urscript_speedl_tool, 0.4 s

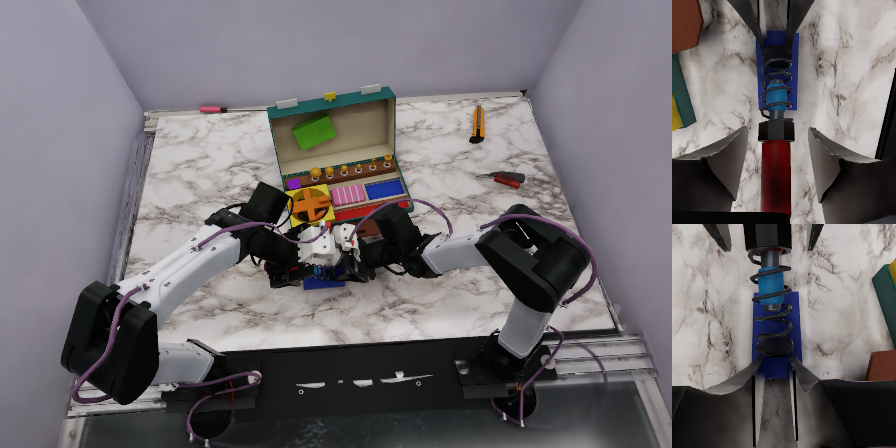R -6 861 346, -89 44 -8, -9 0 100, 22. L -96 808 333, 57 82 5, 10 -1 -100, 60. Camera 890, -1 88 48, 100 2 0

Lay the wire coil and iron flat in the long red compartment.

speedl(in_tool([-0.001, -0.001, 0.000, 0.00, 0.00, 0.00]), a=5) # right
rq_move(255) # right
speedl(in_tool([0.002, -0.002, 0.008, -0.01, 0.00, 0.00]), a=5) # left
rq_move(85) # left
